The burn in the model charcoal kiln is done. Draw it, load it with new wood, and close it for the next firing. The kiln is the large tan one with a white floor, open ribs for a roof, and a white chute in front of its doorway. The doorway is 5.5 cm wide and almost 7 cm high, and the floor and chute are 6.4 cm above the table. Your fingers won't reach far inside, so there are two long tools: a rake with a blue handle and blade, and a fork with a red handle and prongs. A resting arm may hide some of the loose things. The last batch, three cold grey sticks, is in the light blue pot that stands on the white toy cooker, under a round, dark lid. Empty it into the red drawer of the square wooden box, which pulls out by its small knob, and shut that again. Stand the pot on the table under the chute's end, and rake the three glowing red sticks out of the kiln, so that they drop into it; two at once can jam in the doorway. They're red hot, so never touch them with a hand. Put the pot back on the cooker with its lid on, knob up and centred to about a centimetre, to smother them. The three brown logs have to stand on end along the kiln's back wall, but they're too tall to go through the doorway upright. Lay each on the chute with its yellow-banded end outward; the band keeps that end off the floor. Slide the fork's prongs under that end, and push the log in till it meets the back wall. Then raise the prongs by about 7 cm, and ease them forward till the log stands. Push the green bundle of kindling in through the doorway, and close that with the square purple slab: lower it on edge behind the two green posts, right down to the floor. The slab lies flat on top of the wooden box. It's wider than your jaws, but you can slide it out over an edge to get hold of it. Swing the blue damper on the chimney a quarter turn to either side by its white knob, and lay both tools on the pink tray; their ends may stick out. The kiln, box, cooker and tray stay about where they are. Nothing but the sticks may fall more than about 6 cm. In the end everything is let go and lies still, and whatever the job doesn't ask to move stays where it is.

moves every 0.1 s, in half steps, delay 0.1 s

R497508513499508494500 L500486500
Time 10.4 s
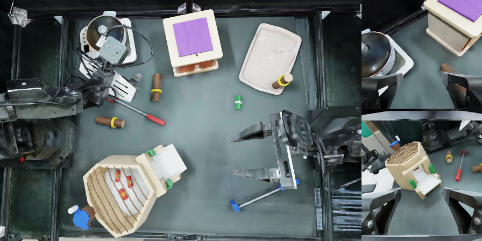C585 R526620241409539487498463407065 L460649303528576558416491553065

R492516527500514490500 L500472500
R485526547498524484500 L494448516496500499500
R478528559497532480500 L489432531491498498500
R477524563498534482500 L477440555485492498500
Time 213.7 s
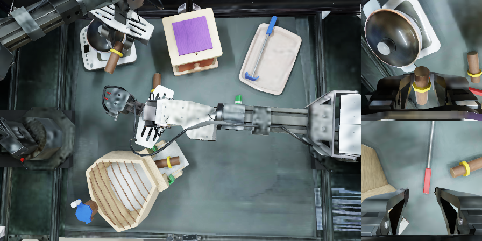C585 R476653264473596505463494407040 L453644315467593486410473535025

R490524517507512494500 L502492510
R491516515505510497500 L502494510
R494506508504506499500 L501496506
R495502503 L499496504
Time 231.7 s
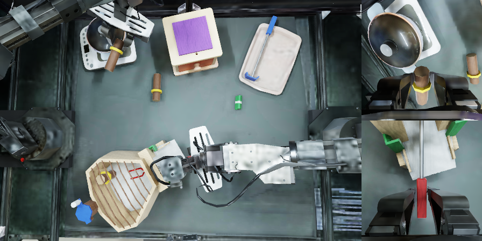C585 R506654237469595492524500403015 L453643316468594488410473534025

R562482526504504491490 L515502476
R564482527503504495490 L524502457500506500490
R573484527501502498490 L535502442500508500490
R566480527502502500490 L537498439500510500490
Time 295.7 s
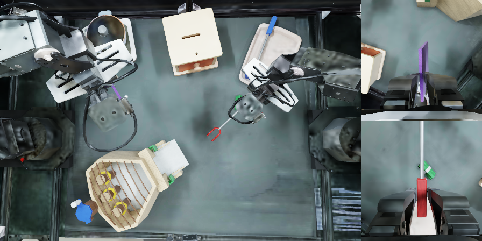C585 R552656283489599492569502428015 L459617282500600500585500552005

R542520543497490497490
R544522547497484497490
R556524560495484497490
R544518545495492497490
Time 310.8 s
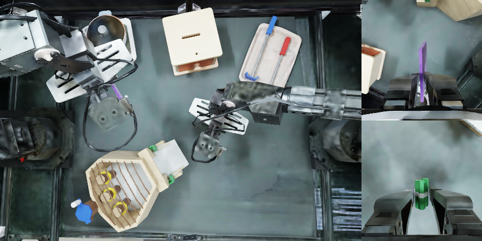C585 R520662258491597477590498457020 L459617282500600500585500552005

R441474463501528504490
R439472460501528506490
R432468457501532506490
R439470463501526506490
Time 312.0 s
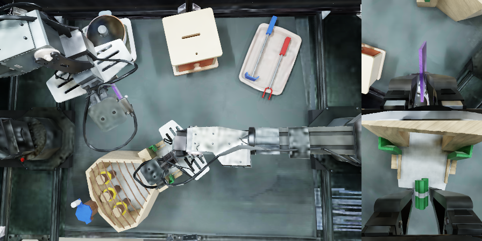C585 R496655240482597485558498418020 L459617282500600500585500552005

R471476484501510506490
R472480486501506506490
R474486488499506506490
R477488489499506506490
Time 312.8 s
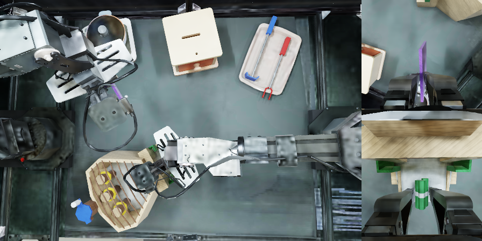C585 R492656236482597487550498414020 L459617282500600500585500552005

R485478498502500508490
R485480498502500508490
R485478498499502506490
R486478495499502506490
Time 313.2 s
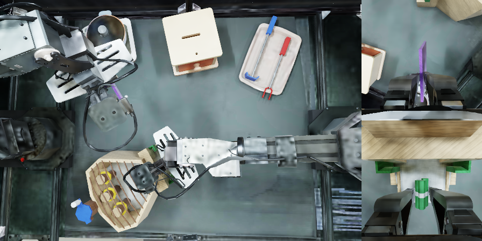C585 R491656237481597488551499414020 L459617282500600500585500552005

R487478497499502506490
R485478498500500508490
R485478498500500508490
R487480497499500506490
R487480497499500506490
R487480497499500506490
R487478497500500508490
R487478497500500508490
R487478497499500506490
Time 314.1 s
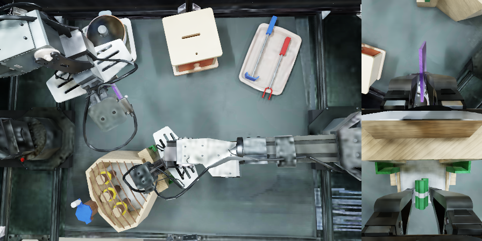C585 R491656236481597488550499413020 L459617282500600500585500552005

R487476497499500506490
R487478497499500506490
R487478497500500508490
R487478497500500508490
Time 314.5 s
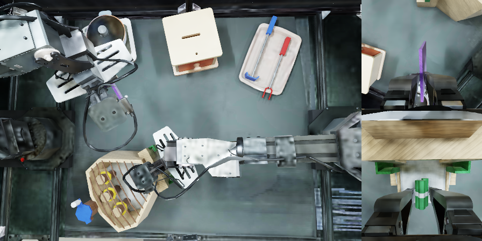C585 R491656236481597488550498413020 L459617282500600500585500552005

R487478497500500508490
R487478497499500506490
R489478497499500506490
R489478497499500506490
R487478497499500506490
R487478497499500506490
R487478497499500506490
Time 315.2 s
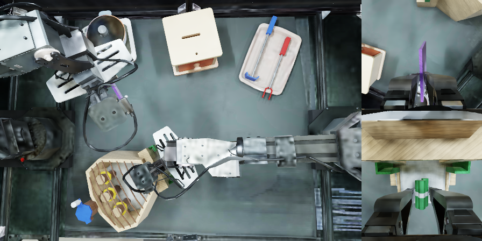C585 R491656236481597488550499413020 L459617282500600500585500552005

R487480497499500506490
R487480497500500508490
R483482496499500511490
R478486495499498513490
R482496494499498511490
R488508495500500508490
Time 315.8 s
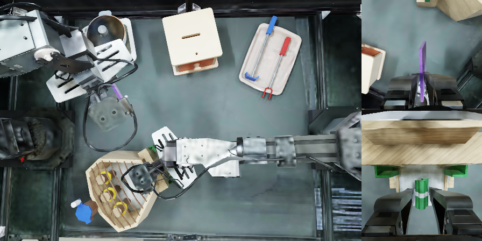C585 R490656236479597487550500413020 L459617282500600500585500552005

R493506496
R495498495
R495492497
R495488497
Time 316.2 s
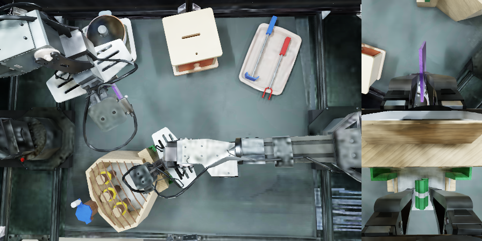C585 R489658236477597487550500414020 L459617282500600500585500552005

R494488499501498504519
R494488499501498504519
R495488497499500504516
R495490497
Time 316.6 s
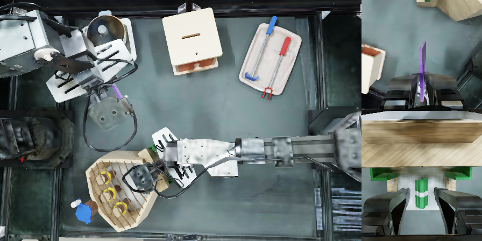C585 R489658236477597487550500414037 L459617282500600500585500552005

R494488499
R495488497
R495488497
R498466500
R499444504499500506500
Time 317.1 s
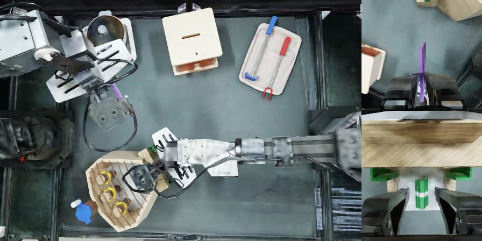C585 R489659236478597487550500414038 L459617282500600500585500552005

R502422508499500506500
R505404511500502508500
R506428515493502520500
R506456515485502532500
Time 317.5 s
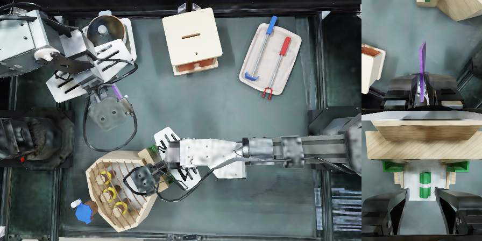C585 R492652236478597486551499414038 L459617282500600500585500552005

R509482520479504540500
R510488522477506541500
R509488520476506543500
R507484519476508543500
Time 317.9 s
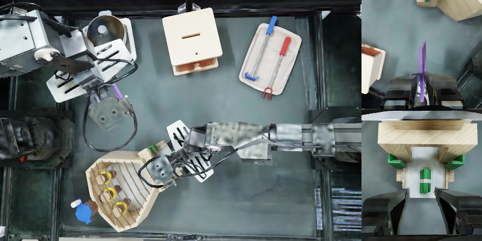C585 R495652237461588475553499415038 L459617282500600500585500552005

R508484517476508543500
R507484519476510543500
R507486521473510542500
R508484523473512540500
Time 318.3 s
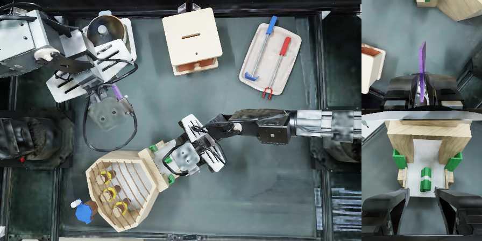C585 R497652238441572463555502416038 L459617282500600500585500552005

R510484522470512538500
R509482518472510536500
R505484513478508526500
R503496512483508514463
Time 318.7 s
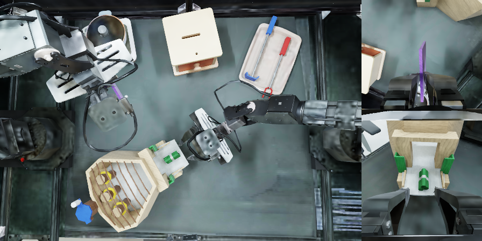C585 R499651241427552456552502415038 L459617282500600500585500552005

R502510508488504509463
R502516508491502506477
R502514508493502506500
R501506506495502503500
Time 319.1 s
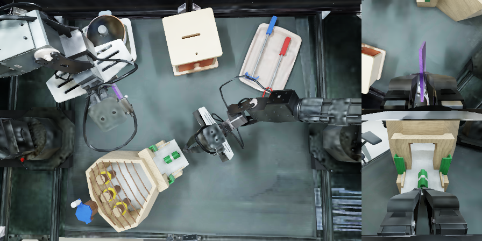C585 R499652241423544454551500414000 L459617282500600500585500552005

R503504503
R501500504
R501500504
R501500504
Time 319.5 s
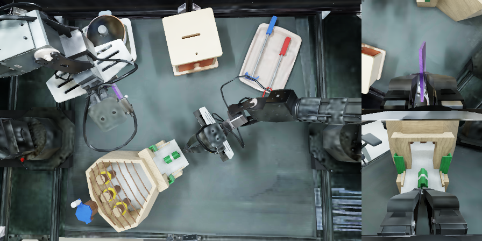C585 R499652241423543454551500414000 L459617282500600500585500552005

R501500506
R501500506
R501500504
R501500504
R501502506
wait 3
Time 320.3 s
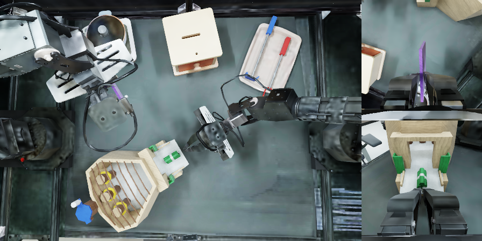C585 R500653242422543454551499414000 L459617282500600500585500552005

hold
R488504493502500501500
R478506487
R469508481
R463504474
R460498471
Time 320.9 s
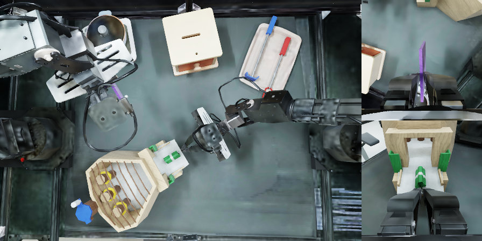C585 R497655241422544455549499413000 L459617282500600500585500552005

R456492472499500504500
R454488470
R453488468
R453486468
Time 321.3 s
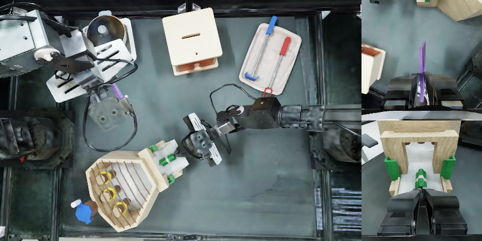C585 R491656237422543455549499413000 L459617282500600500585500552005

R454486470
R453486468
R451484469
R451484467
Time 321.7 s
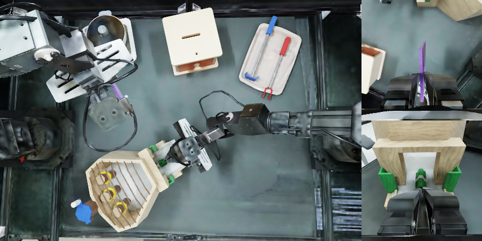C585 R485656234422543456549500413000 L459617282500600500585500552005

R450484465
R452484464
R450482463
R453480466
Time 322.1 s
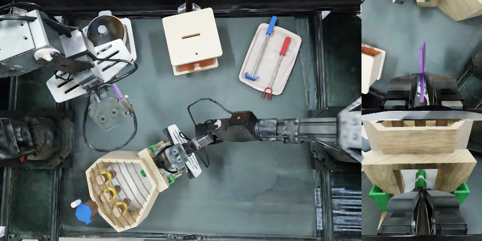C585 R477656230422543456549499413000 L459617282500600500585500552005

R455480468
R483474488501498506500
R508468508502498508500
R537466526501498506500
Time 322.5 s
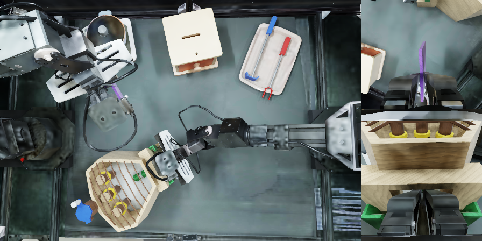C585 R473656226422544455550500413000 L459617282500600500585500552005

R555462538499500506500
R562462544499502506500
R566464543
R565458538 L509500485
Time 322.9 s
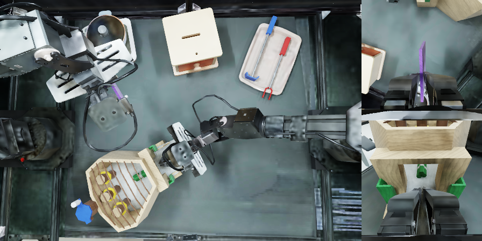C585 R483654232422543455550499413000 L459617282500600500585500552005

R561448537 L518502473502500501496
R559446529 L533502449505502503496
R557448521500498502500 L543502432505504505496
R546458511 L540500439505504503496
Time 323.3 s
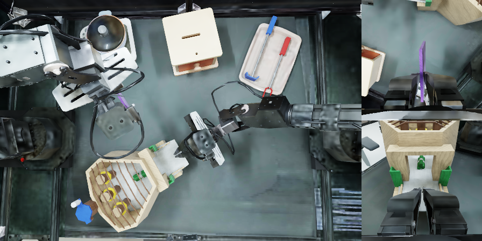C585 R494649239421543455549500413000 L462618277499600501584501554005

R547468507 L540500439505504503496
R552476504 L542500438507502504496
R559478504 L546500427507502504496
R540482503 L533498449505502503496
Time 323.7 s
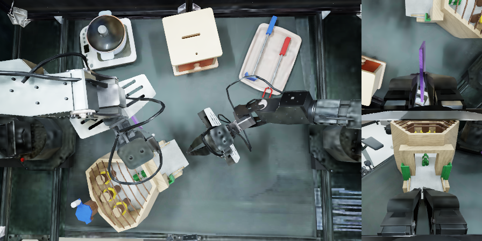C585 R504645240422543455550499413000 L470619265495600504585502553005

R527486502 L533498449505502503496
R525488500 L538498445507500502496
R527486500 L546500429507502502496
R516486500 L532498445504504501496
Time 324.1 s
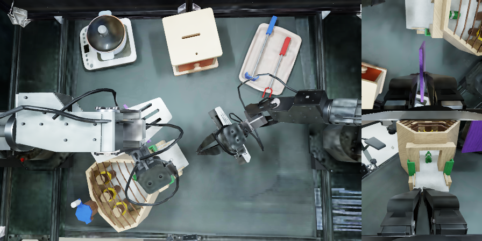C585 R509644240422543455550499413000 L475619257492599507584503554005

R508490500 L532496447504504501496
R502492500 L538496443505502503496
R500494500 L543498434507502504496
R500492500 L532496445
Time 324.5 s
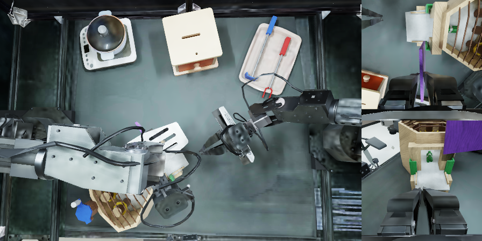C585 R510644240422543455550499413000 L481620248490599509585504553005

R500492500 L527494452
R500492500 L525494459504500499496
R500492500 L523494459
R500492500 L521492460504502499496
